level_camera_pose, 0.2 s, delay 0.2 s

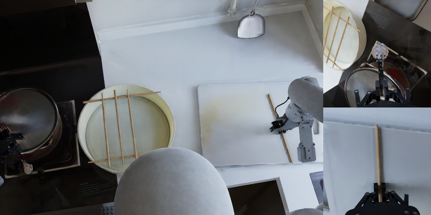R 377 1173 459, 0 100 1, -98 0 -19, 5. L -378 987 334, 45 88 15, -67 45 -59, 7. Camera 1196, 0 91 42, 100 0 0
R594793365500600501402500481005 L405747334545588515433545441007

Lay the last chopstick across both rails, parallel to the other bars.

R594781364500600500402500481000 L406747334545588515433545441000
